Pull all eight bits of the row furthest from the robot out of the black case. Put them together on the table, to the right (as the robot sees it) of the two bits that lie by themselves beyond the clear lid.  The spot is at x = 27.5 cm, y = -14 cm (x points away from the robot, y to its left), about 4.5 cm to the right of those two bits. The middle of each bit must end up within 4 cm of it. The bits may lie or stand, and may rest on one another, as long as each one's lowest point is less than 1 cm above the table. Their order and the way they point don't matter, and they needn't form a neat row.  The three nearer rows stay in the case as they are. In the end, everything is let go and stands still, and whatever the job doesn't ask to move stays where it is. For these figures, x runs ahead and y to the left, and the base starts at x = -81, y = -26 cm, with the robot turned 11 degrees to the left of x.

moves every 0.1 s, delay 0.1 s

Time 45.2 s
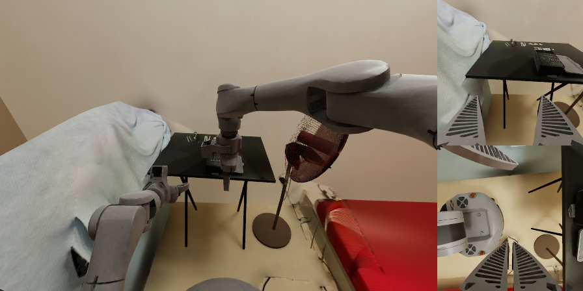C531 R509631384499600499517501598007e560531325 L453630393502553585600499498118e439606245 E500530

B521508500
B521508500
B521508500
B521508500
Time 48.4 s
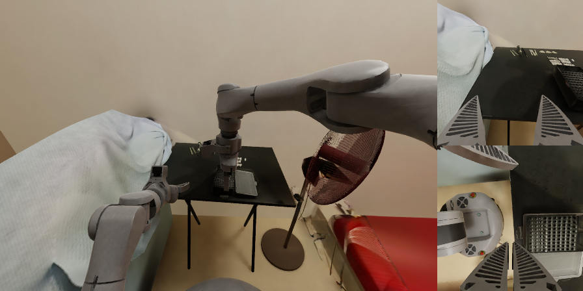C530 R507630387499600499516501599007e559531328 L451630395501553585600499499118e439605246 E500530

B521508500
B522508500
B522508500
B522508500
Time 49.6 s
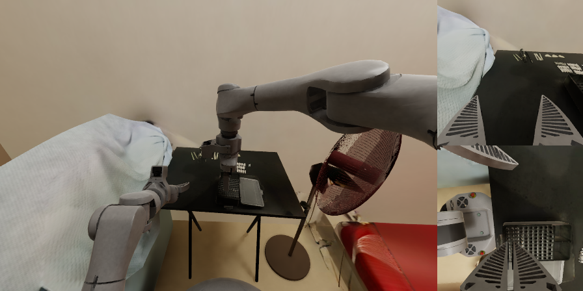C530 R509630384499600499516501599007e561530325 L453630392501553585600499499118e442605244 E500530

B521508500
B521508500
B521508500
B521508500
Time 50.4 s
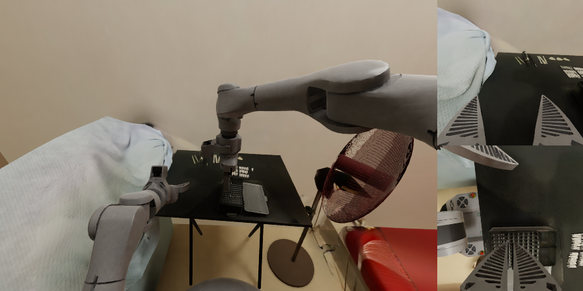C530 R509634384499600499516501599007e561534325 L453633392501553585600499500118e442609243 E500530

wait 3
R500501499
R500503498
R501504497499499500500
R501505495
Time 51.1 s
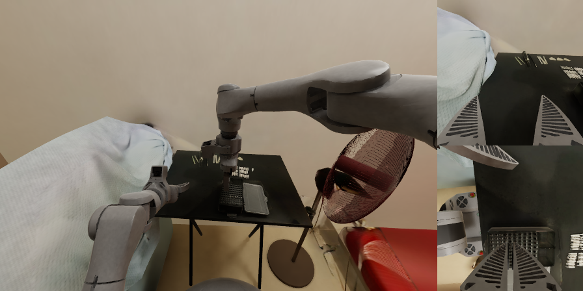C530 R508630384499600499516501599007e560530325 L452629392501553585600499499118e440604244 E500530

R501505496500499500500
R502505496
R501504495499499500500
R500503495e501496500
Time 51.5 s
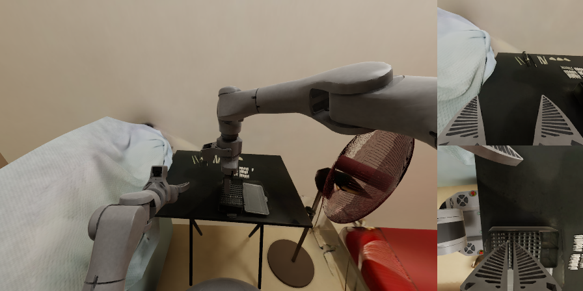C530 R509632383499600499514501599007e562530325 L452629392501553585600499499118e440604244 E500530

R500504496e501496500
R500502500
R499503500
R499503500
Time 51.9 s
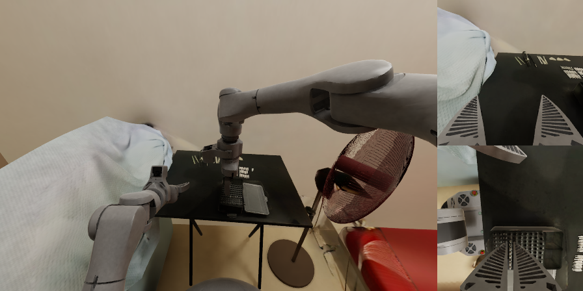C530 R509633382499600499514502599007e562530325 L452629392501553585600499499118e440604244 E500530

R500504499
R500505499
R500506499
R500506499
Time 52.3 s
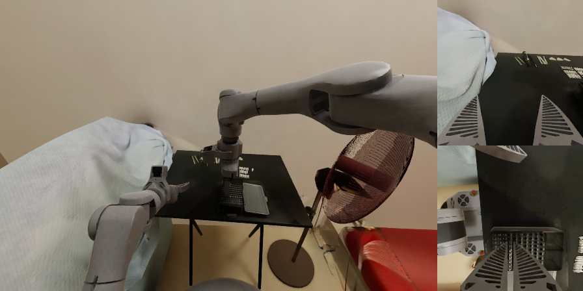C530 R509634382499600499514502599007e562530325 L452629392501553585600499499118e440604244 E500530

R500505500
R500505500
R500504500
R500504500
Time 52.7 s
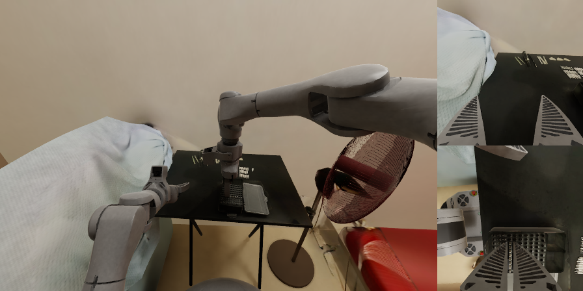C530 R509636382499600498514502599007e562531325 L452629392501553585600499499118e440604244 E500530

R500503500
R500503500
hold
hold
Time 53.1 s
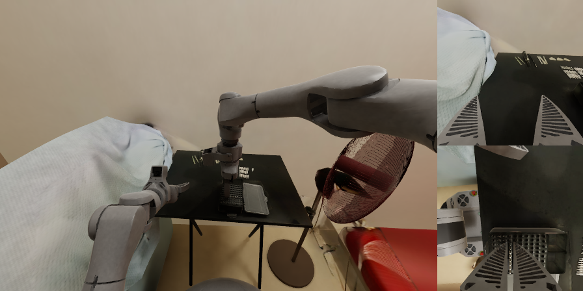C530 R509636382499600498514502599007e562532325 L452629392501553585600499499118e440604244 E500530

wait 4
R501500500501499500493
R500500500501499500493
hold
hold
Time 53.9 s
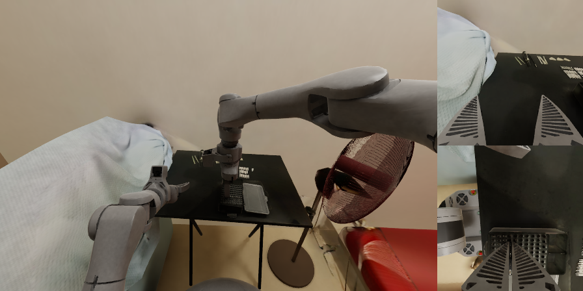C530 R509637382499600499513501599001e562532325 L452629392501553585600499499118e440604244 E500530

hold
R500494500
R500490500
R499482500
R499478500
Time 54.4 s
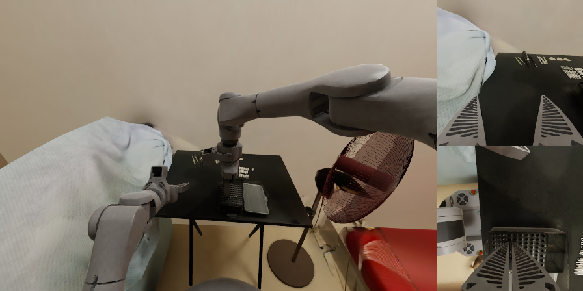C530 R509634382500600499512501599001e562530325 L452629392501553585600499499118e440604244 E500530

R502474505
R505473509502500500499
R508483514504500500499
R510494514504500500499
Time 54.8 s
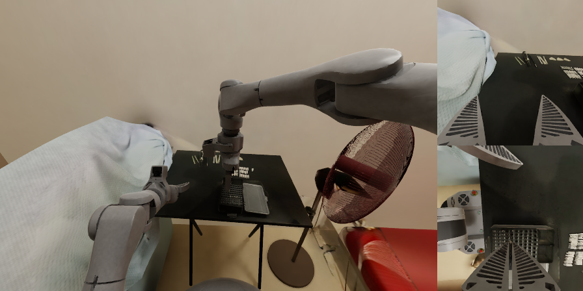C530 R510626385499600501512499599001e564526325 L452629392501553585600499499118e440604244 E500530

R511498513504500500499
R510499513504499500499
R509499513504499500499
R509499513504499500499
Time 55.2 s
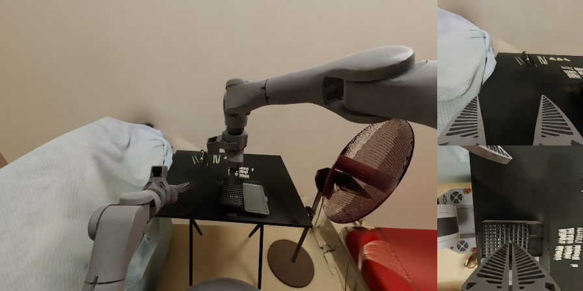C530 R514626390500600507512493599001e567525325 L452629392501553585600499499118e440604244 E500530

R510499513504500499499
R509499511
R509500510503500500499
R509501512503499500499
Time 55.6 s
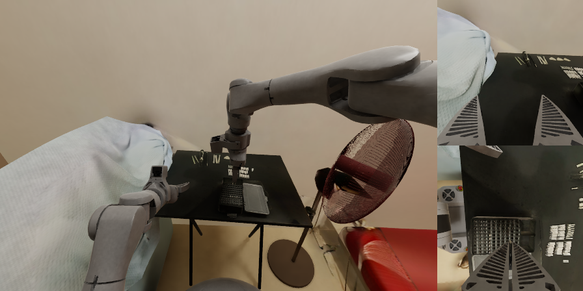C530 R517626394500599511511489599001e569525325 L452629392501553585600499499118e440604244 E500530

R509502512503499500499
R510503512504499500499
R511504512504499500499
R510504511503500500499
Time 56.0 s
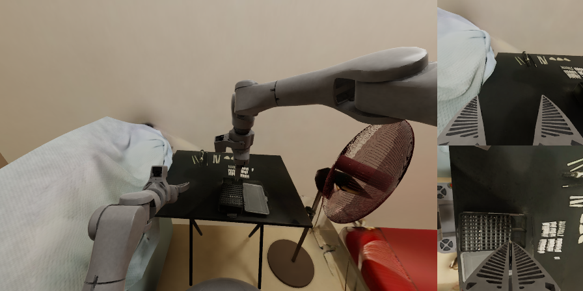C530 R520626399500599516510484598001e572525325 L452629392501553585600499499118e440604244 E500530

R510503511503500500499
R509503509
R509503509503499499499
R509504510503499499499
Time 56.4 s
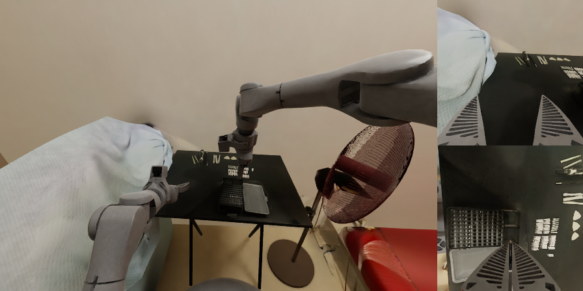C530 R524627403500598520510480597001e575526325 L452629392501553585600499499118e440604244 E500530

R510504510503499500499
R510504511503500500499
R511504511503500500499
R510504511504499500499
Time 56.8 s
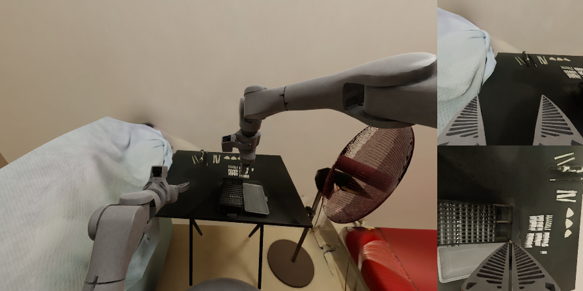C530 R527628408500597525509475597001e577527324 L452629392501553585600499499118e440604244 E500530

R511504512504499500499
R508504508
R508504508502500499499
R509504510503500499499
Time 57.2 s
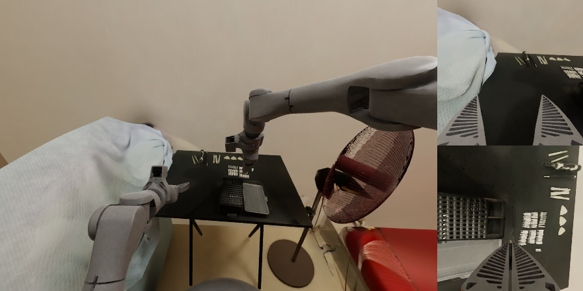C530 R530629412500596529508471595001e579528324 L452629392501553585600499499118e440604244 E500530

R510504511504499500499
R511504511503499500499
R511505511503500500499
R510505512503500500499
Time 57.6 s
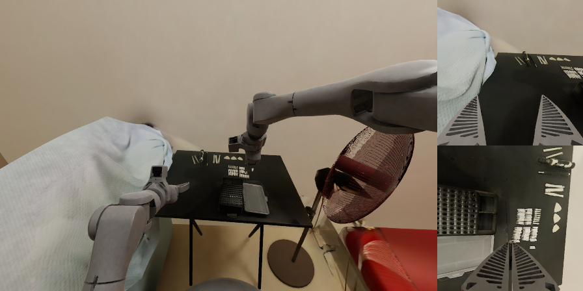C530 R534630417500594534507466594001e581530323 L452629392501553585600499499118e440604244 E500530

R511505511503499500499
R509504509503499499499
R509504509503500499499
R508505509503500500499
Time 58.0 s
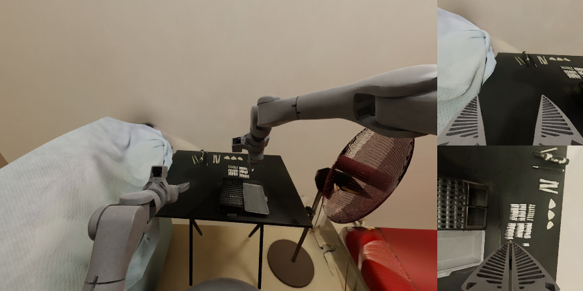C530 R537631422500592539506461592001e583532322 L452629392501553585600499499118e440604244 E500530

R510505510503500500499
R511505511503499500499
R511505511503499500499
R511505511503500500499
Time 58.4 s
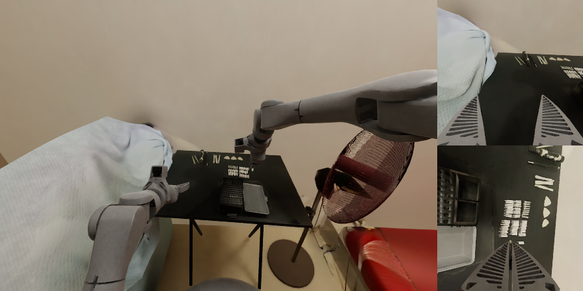C530 R540632426500590543505457590001e584533322 L452629392501553585600499499118e440604244 E500530

R511505511503500499499
R509505509503500499499
R508506508503499500499e504510497
R509507509503499500499
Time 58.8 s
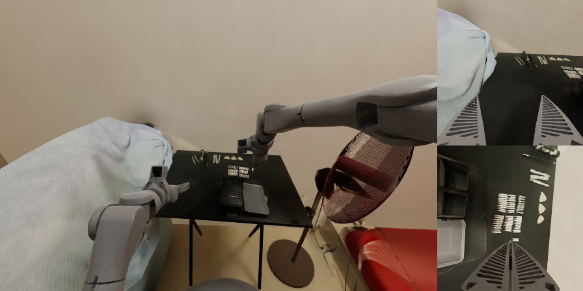C530 R544633431500588547504453588001e585535321 L452629392501553585600499499118e440604244 E500530

R508508509502500500499
R508506511503500500499
R506505511503499500499
R507506510503499501499
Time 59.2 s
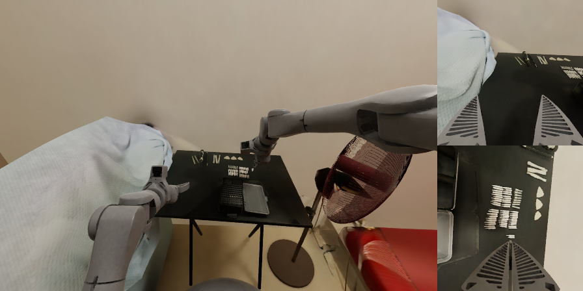C530 R547636435500586551503449586001e586539320 L452629392501553585600499499118e440604244 E500530

R508506510503500500499
R508506508503500500499
R505505507
R505506506502499500499
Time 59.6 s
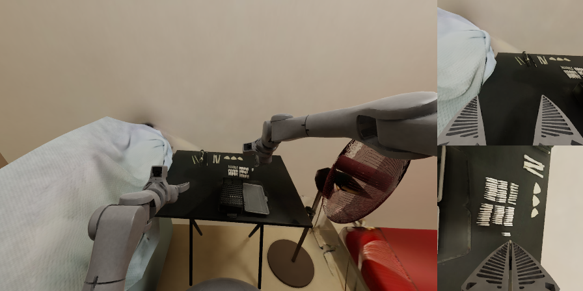C530 R550638439500584554503446584001e587542320 L452629392501553585600499499118e440604244 E500530

R505506506
R503506504
R504505504501500500499
R502505503
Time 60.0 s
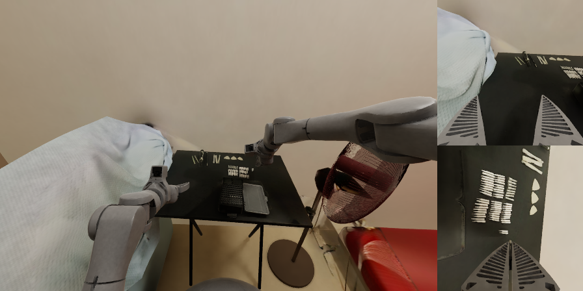C530 R552639441500583556503444583001e586543319 L452629392501553585600499499118e440604244 E500530

R502505503501500500499
R502504504
R501504503501499500499
R500502502
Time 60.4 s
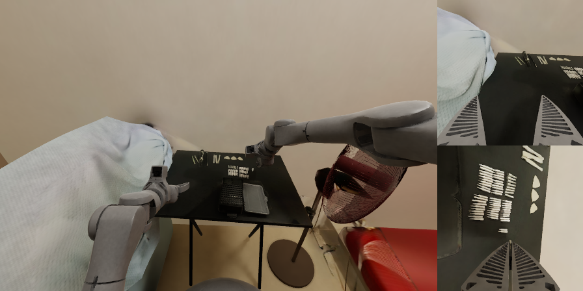C530 R553641442500582557502443582001e586545319 L452629392501553585600499499118e440604244 E500530

R500503502
R502504502501500500499
R501505502
R501505502
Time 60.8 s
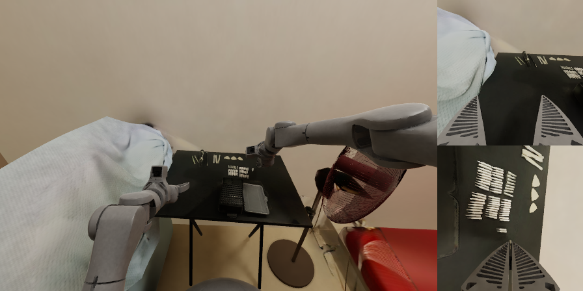C530 R554642443500582558502442582001e586546319 L452629392501553585600499499118e440604244 E500530

R501504502501500500499
R499504501
R499503501
R500502502
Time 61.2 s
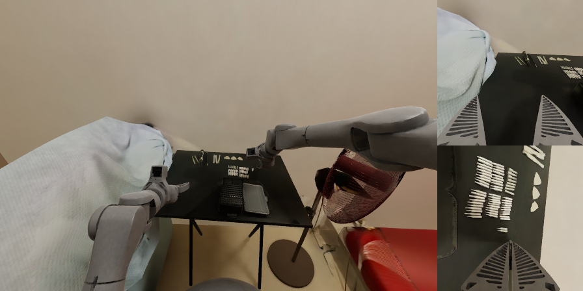C530 R555644444500581559502441581001e585547318 L452629392501553585600499499118e440604244 E500530

R499502501
R498502500
R498501500
R498500501501499500514
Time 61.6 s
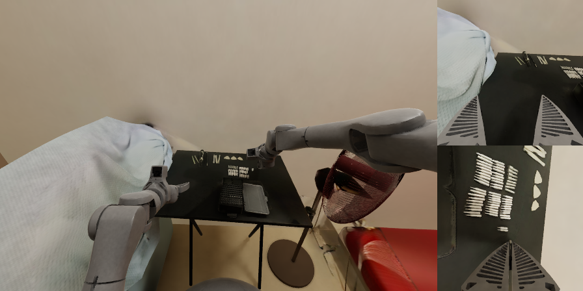C530 R555645444500581559502441581001e585548318 L452629392501553585600499499118e440604244 E500530

R498499501501499500508
R498500499500500501506
hold
hold
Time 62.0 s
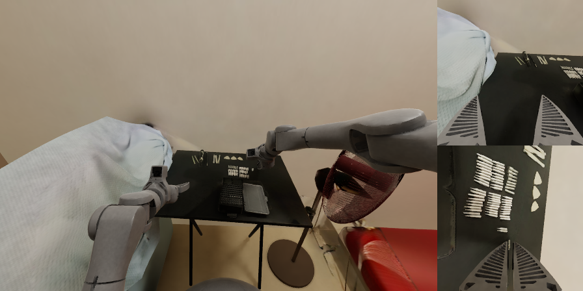C530 R555645445500581559501441581008e585548318 L452629392501553585600499499118e440604244 E500530

hold
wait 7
R499492493498500500500
R498484486497500500500
R499482487497501499500
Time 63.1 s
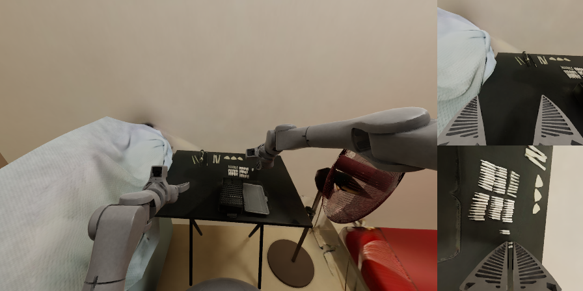C530 R553643442498582558502443582008e586547318 L452629392501553585600499499118e440604244 E500530

R500488489497501499500
R498492489497501499500
R498492489497501499500
R497492489497501499500
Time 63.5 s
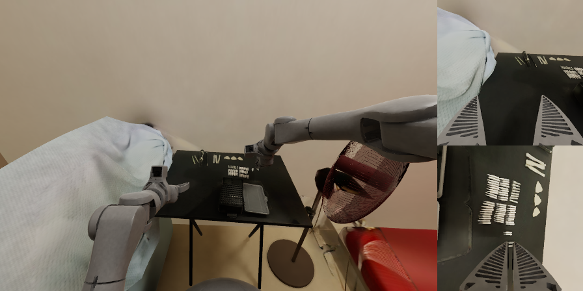C530 R550639437499584554503446584008e589542319 L452629392501553585600499499118e440604244 E500530

R498493489497501499500
R498493488496501499500
R500495493
R499495494498501499500
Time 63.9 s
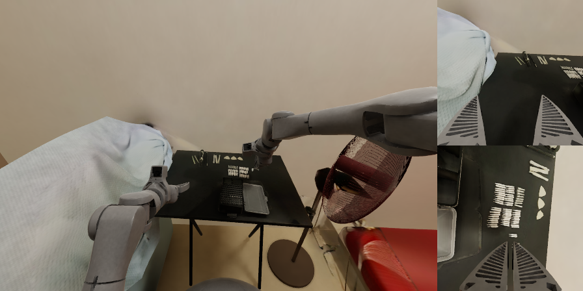C530 R548637433499587550503450587008e589539319 L452629392501553585600499499118e440604244 E500530

R496496490497501499500
R494495488497501499500
R493494489497501500500
R493494489497501500500
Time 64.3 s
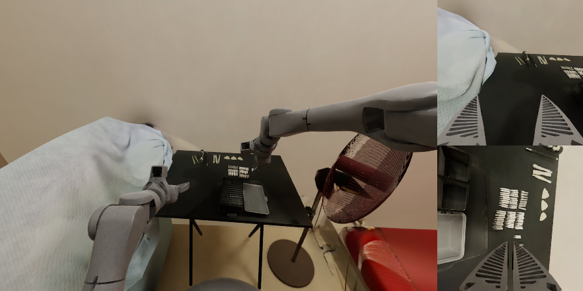C530 R546636429500589546504454589008e588537320 L452629392501553585600499499118e440604244 E500530

R493493490497501500500
R492493489496501499500
R494494494
R494494494498500500500
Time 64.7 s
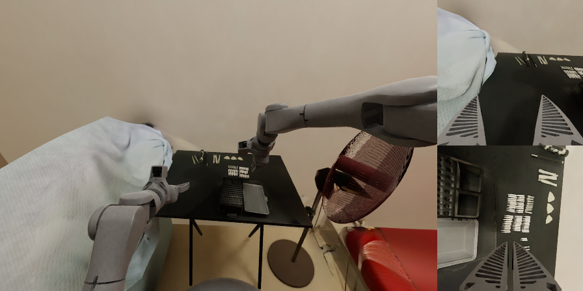C530 R543635424500591542505458591008e587535321 L452629392501553585600499499118e440604244 E500530

R494494491498501500500e499499500
R493493490497501500500
R495497489497501499500
R494496489497501499500
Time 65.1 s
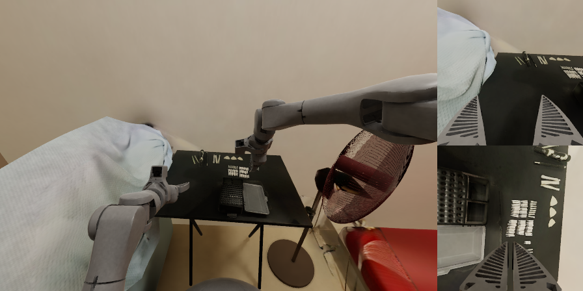C530 R539633420500592538506462592008e586534321 L452629392501553585600499499118e440604244 E500530

R492494489496501500500
R492494490496501500500
R495495494
R495495494499501499500
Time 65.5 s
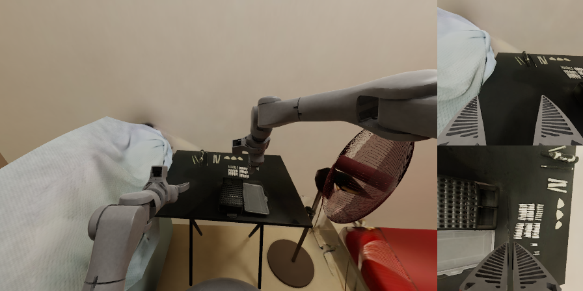C530 R536632416500594533507467594008e584533322 L452629392501553585600499499118e440604244 E500530

R493495490498501500500
R491495488496500500500
R492496489496500500500
R493496490497501499500
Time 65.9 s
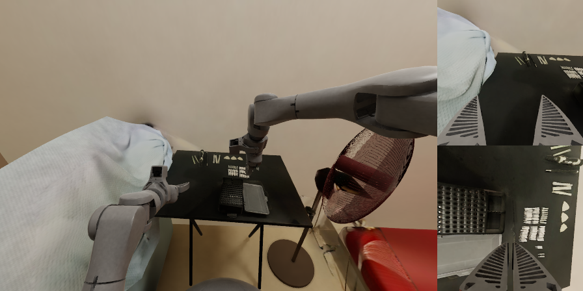C530 R532631411499596528507472596008e582531323 L452629392501553585600499499118e440604244 E500530

R494496489497501499500
R492495489497501500500
R495496493
R495497492498501500500
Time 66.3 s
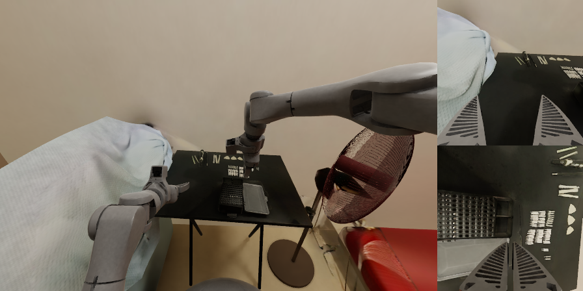C530 R530631407500597525508475597008e580530323 L452629392501553585600499499118e440604244 E500530

R494497490497501499500
R492497489496501499500
R492497489496501500500
R493497489497501500500
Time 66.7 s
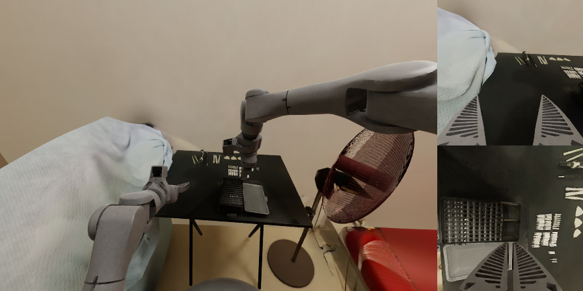C530 R527631403500598520509480598008e578530324 L452629392501553585600499499118e440604244 E500530

R493497489497501500500
R492497488497501500500
R495497492
R495498492498501499500
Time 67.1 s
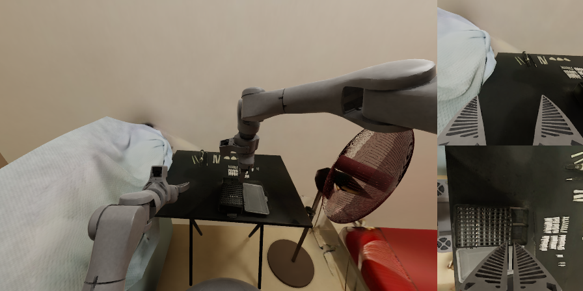C530 R524630398499599516510484598008e576529324 L452629392501553585600499499118e440604244 E500530

R494499490497501499500
R492499489496501500500
R493499488496501500500
R493499489497501500500
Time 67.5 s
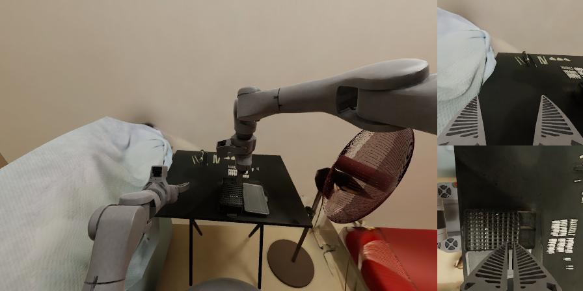C530 R521631393500599510511490599008e573529325 L452629392501553585600499499118e440604244 E500530

R494498490497501500500
R494499490
R495499492498501499500
R497499495
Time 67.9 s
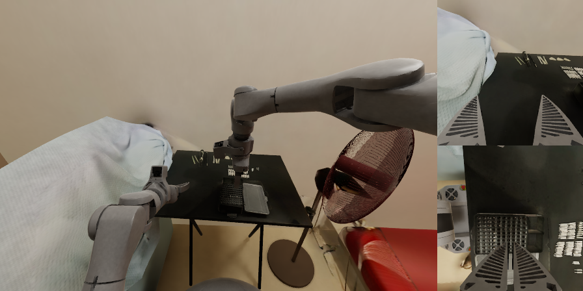C530 R518631389499600507512493599008e572529325 L452629392501553585600499499118e440604244 E500530

R498500495498500499500
R499501494
R498502494498501500500
R499502494
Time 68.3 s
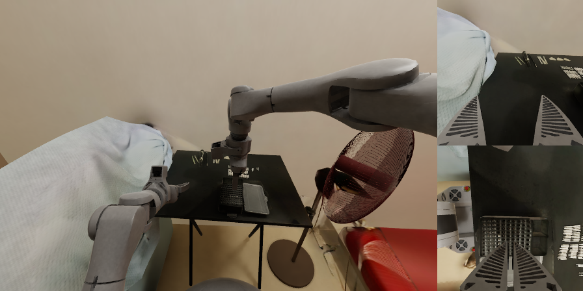C530 R516631387499600505512495599008e570529325 L452629392501553585600499499118e440604244 E500530

R499502494498501499500
R498501495
R498501495
R500502495498500499500
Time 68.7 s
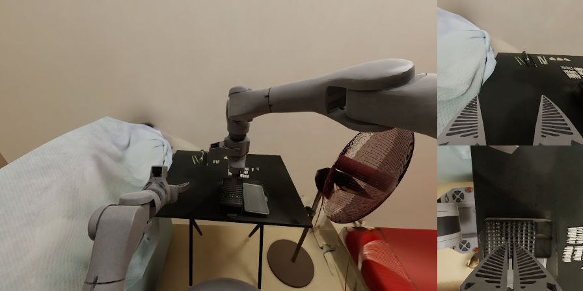C530 R515631385499600503512497599008e569529325 L452629392501553585600499499118e440604244 E500530

R499502495
R499502496
R500502496499500500500
R500503496
